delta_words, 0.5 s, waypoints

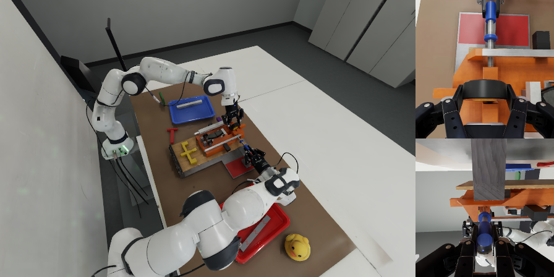R 229 815 556, -47 -1 88, -88 -1 -47, 21. L 165 782 695, 21 90 -37, -88 1 -48, 62. Camera 951, 0 79 61, 100 0 0

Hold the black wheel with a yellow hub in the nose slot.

R right 0 tipaway 0 close 21 L left 11 down 22 away 1 tipnear 9 cw 1 tipright 5 close 40
